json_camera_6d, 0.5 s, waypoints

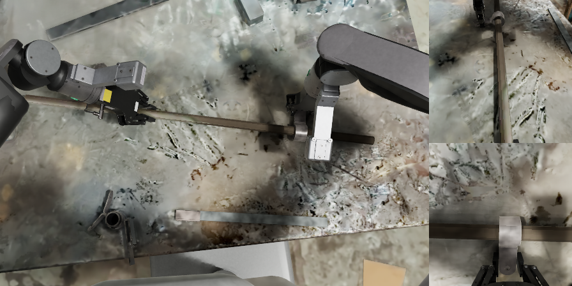R 191 -70 891, -3 24 97, -99 -11 0, 25. L -141 -65 875, 63 26 73, -12 96 -24, 20. Camera 873, -4 -24 -97
{"right": {"position": [0.191, -0.070, 0.891], "rotation": [-0.105, 0.965, -0.240, -0.994, -0.109, -0.003], "gripper": 0.025}, "left": {"position": [-0.141, -0.065, 0.875], "rotation": [0.766, -0.067, -0.640, -0.116, 0.964, -0.241], "gripper": 0.020}}

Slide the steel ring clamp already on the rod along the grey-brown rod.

{"right": {"position": [0.251, -0.065, 0.887], "rotation": [-0.117, 0.965, -0.235, -0.993, -0.116, 0.018], "gripper": 0.000}, "left": {"position": [-0.140, -0.064, 0.880], "rotation": [0.756, -0.072, -0.650, -0.111, 0.965, -0.236], "gripper": 0.000}}
